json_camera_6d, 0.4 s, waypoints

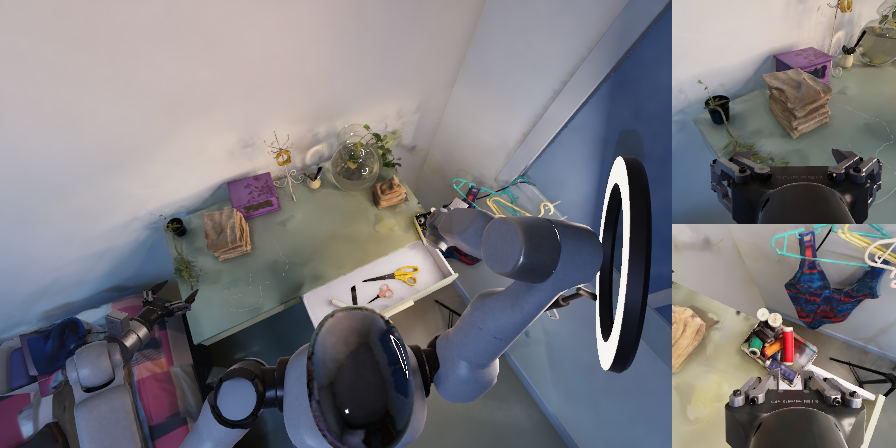R 326 29 1088, 17 8 98, 79 59 -19, 26. L -460 182 966, 23 -46 86, 96 23 -14, 102. Camera 1170, -1 -45 -89
{"right": {"position": [0.326, 0.029, 1.088], "rotation": [0.590, -0.806, -0.036, 0.788, 0.585, -0.191], "gripper": 0.026}, "left": {"position": [-0.460, 0.182, 0.966], "rotation": [0.128, -0.860, -0.494, 0.964, 0.226, -0.143], "gripper": 0.102}}

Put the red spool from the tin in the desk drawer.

{"right": {"position": [0.335, 0.020, 1.083], "rotation": [0.534, -0.844, -0.057, 0.823, 0.534, -0.195], "gripper": 0.026}, "left": {"position": [-0.460, 0.182, 0.966], "rotation": [0.128, -0.860, -0.494, 0.964, 0.226, -0.143], "gripper": 0.102}}
